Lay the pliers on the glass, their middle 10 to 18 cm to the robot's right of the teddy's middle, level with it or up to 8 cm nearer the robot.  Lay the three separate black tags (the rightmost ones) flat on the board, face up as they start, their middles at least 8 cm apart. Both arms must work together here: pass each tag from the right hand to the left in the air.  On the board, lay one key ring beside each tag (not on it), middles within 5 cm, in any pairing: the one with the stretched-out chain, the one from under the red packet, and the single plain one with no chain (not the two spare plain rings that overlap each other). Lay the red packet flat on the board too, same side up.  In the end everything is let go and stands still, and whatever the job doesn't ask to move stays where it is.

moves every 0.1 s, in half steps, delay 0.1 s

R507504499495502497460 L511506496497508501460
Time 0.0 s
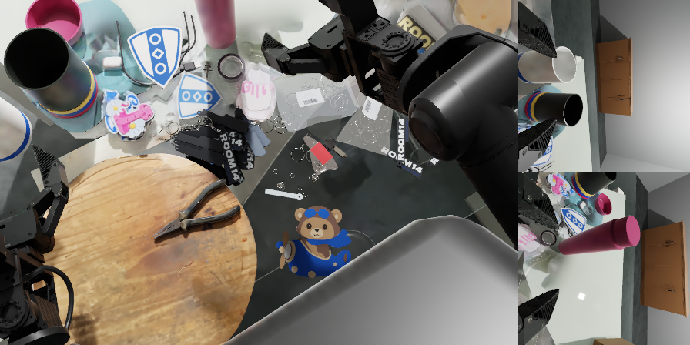C579 R509694347450561561579504562095e591648243 L410688296465526590593501536095e472648163

R516506499489504495460 L523510494495514502460
R530506503480508490460 L546524483487530505462e436478453
R539510501471512486460e471504555 L568534475481544506478e414470444
R550510507462518482471e448504579 L581542466478554509493
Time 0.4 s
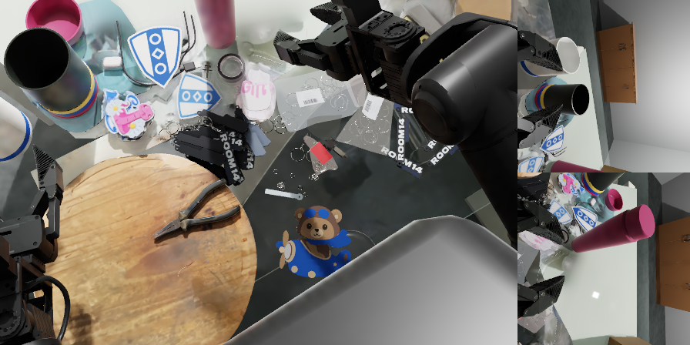C579 R515698344458575551582507557048e587648249 L418692293483533593599506516054e463645158

R566516510454520475481 L592544467477558506500
R565514514451522476491 L588546465476560508500
R584524510445522471500e516446655 L588546465475560510500
R606530505433526465500e513430664 L586546466475558510500
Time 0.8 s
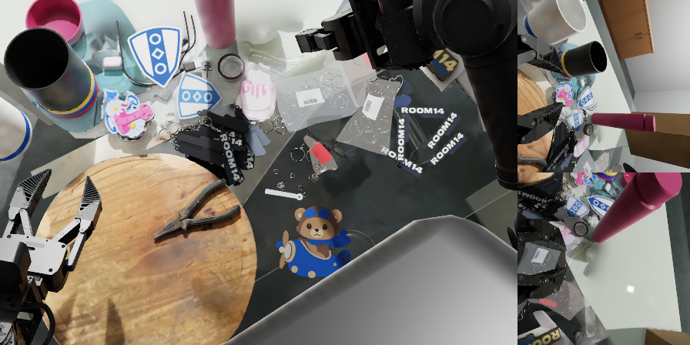C579 R524704343474591533589510545029e583645267 L437702285520549585595510471053e448639153

R623530504424530460500e505412672 L587544467478558509500
R632528502420536459500e501400667 L587542467478558509500
R640526506420540459500e488388661 L587542467478560509500
R634522503434550466500e494406617 L580542472479556507500
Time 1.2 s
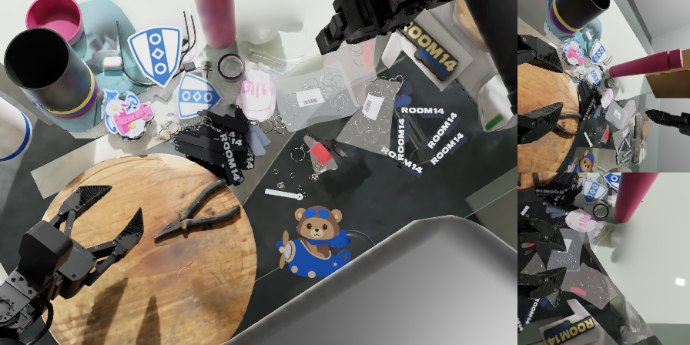C579 R537711340492600497595509530029e584636286 L456711277549564559573507432053e436637159

R615516501451556474500e502432574 L572542475480552508500
R576516495478556485500 L553540483486538506500
R540518482491558496500 L538538490491526505500
R548526466495558496500 L522530495495514502500
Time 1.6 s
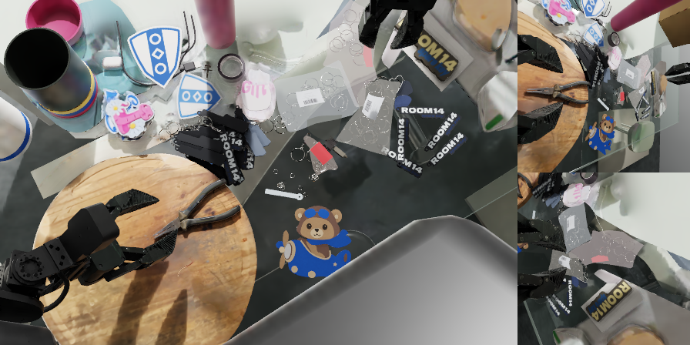C579 R552714339495597475599502485029e590629292 L467720272560572536551501414053e432638169

R547526463497560496500 L509520500
R542524460498560499500 L499510502
R540524459498562499500e580506419
R536524458498562499500e576498421
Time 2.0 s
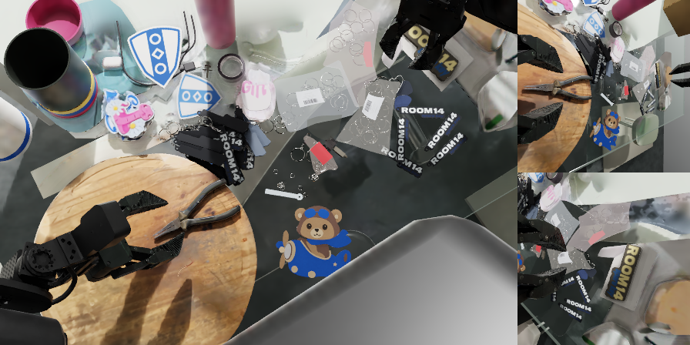C579 R558717335485597479584501446029e602634278 L468723272560572534549500413053e432639172

R548526457497558496500
R540524459498562499500
R533524460498562499500
R529522459497562501500e523504420
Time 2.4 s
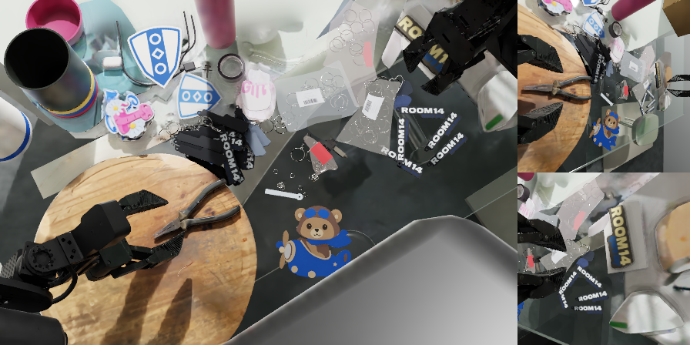C579 R567722329478597489547500412029e612635260 L468723272560572534549500413053e432639172

R530522461499562502500e519500425
R533524465498552499500
R522528468497546501500
R512528479500534500500
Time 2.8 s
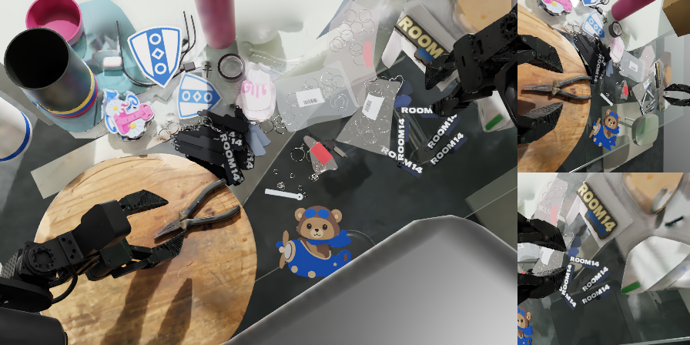C579 R573727323475597498508500400029e613637247 L468723272560572534549500413053e432639172

R507526486500522500500
R504518493499510502500e503498495
R504514497e509494504
R506510496
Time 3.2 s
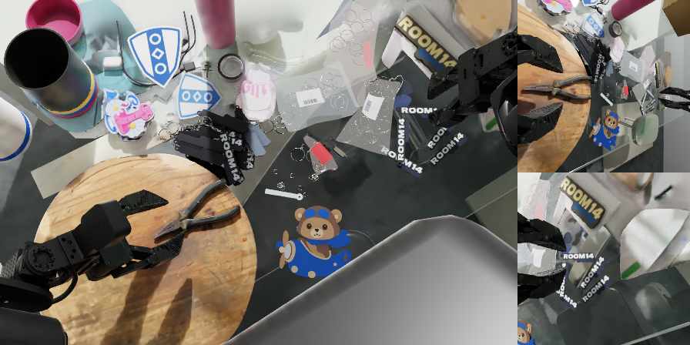C579 R573731322474596501498500400029e611639243 L468723272560572534549500413053e432639172

R502504496
hold
hold
R502508501 L504510502
R505516503 L507520504
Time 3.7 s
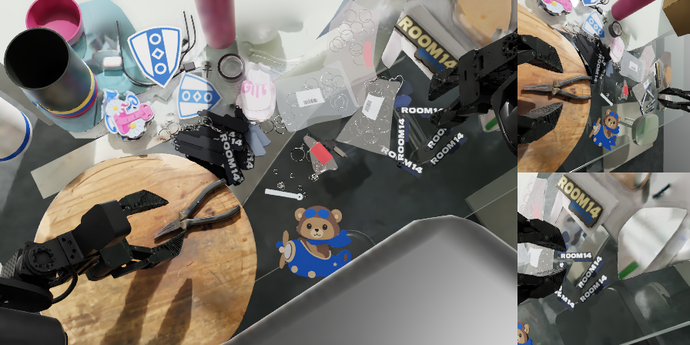C579 R574732321474597501498500400029e612638243 L468723272560572534549500413053e433640172

R508526506 L509532504500502500500
R509532509 L508540506
R506530505 L503542504
R503526504500502500500 L501538503
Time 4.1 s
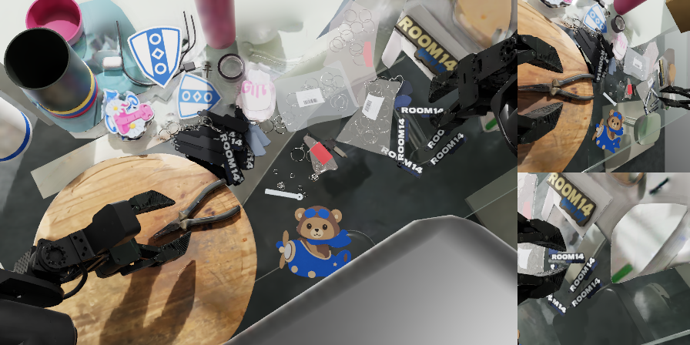C579 R576738322474597500498500400029e611639245 L471731273561572533548500412053e435642176

R499516502 L497526501
R496510500 L499514502
R496508500 L496506503
R496506500 L499502502
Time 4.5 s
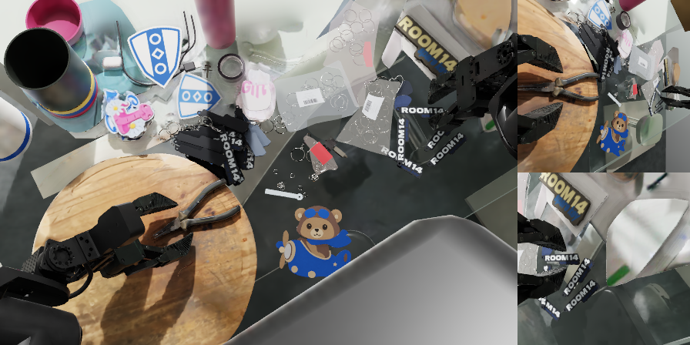C579 R576740323474597501497500400029e610639246 L470734273561572533548500412053e436643178

R497504501
R497504501
hold
hold
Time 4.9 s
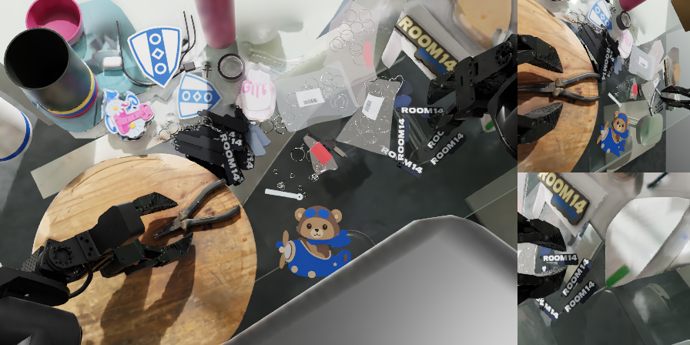C579 R576741323474597501497500400029e610640247 L470734273561572533548500412053e436643178

hold
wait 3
L500500500500500500460
R499504497 L500500500500500500460
R499504497 L500500500500500500460
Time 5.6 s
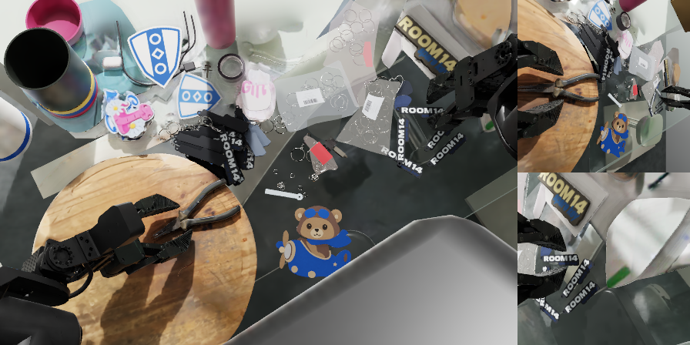C579 R576741323474597501497500400029e610640247 L470734273561572533548500412038e436643178

L498502499500500500469
L498502499500500500469
R499502497 L498502499500500500469
R499502497
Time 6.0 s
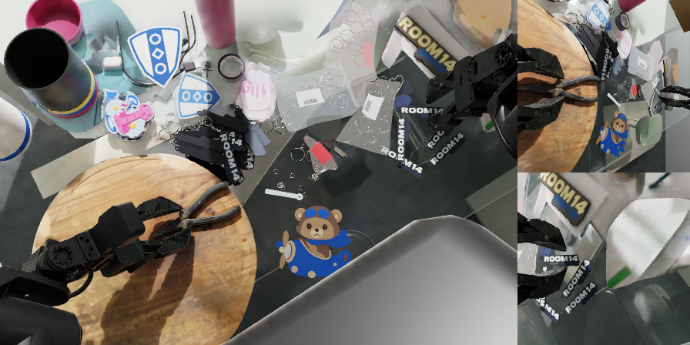C579 R575741323474597501497500400029e609640247 L470734273561572534548500412032e436643178

R499502497
R500502496
R502502496
R501502498
R501502498
R500502496
R502504496
R501502498
L498494499
R502500496 L500486500
R502500496500500500471 L515476496500496500490
R501500498500500500471 L532468498501494498490
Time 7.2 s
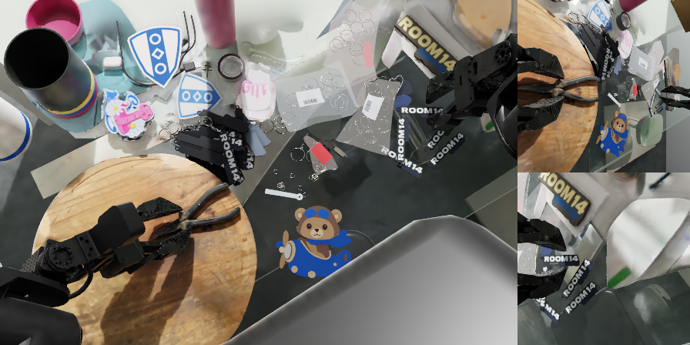C579 R575741323473596501498500400021e609640247 L471733273560573534550500413031e437643176

R503502499499500497480 L570472494501494498490
R504502497499500497482 L591482491503494499490
R504502497501500498482 L621490484504494497478
R504502497500500500482 L635498479502494496500
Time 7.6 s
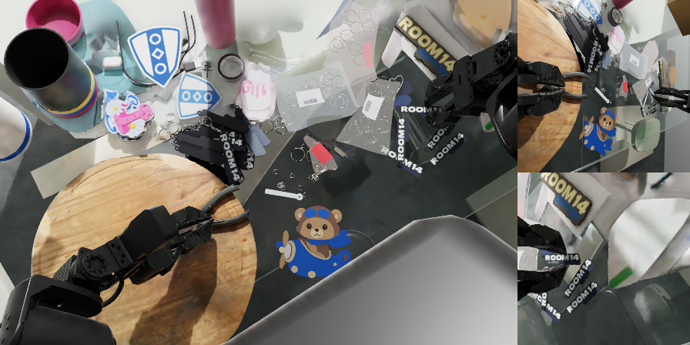C579 R575741323474597501498500400019e609640247 L486730271557573538555501416000e443644170

R504502497 L642498478500494496500
R504502497 L638498481500494496500
R505502498 L638498481500494496500
R505502498 L637500480499494497500
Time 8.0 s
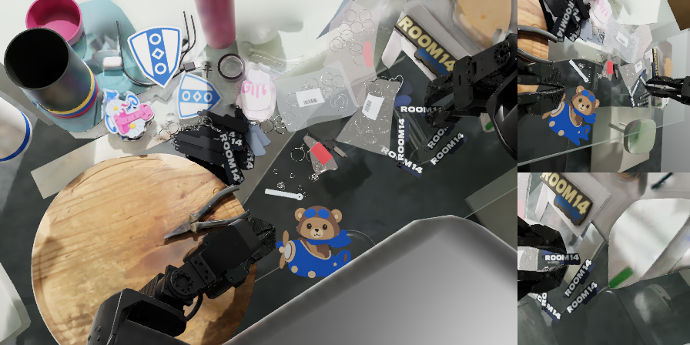C579 R575741323474596501498500400019e609640247 L512732268555573541559501420000e456647166

R505502498 L637498480502494496500
R505502498 L638496481502494496500
R505502498 L633504478499494497500
R505502498 L632502480499494497500
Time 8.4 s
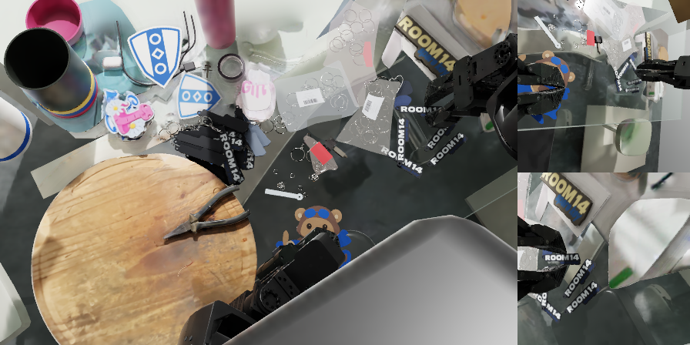C579 R575741323474596501498500400019e609640247 L539732265553572545564501423000e471649166

R505502498 L604512482499494497500
R505502498 L583520485e530504521
R505502498 L545526491e503508526
R505502498 L520524501
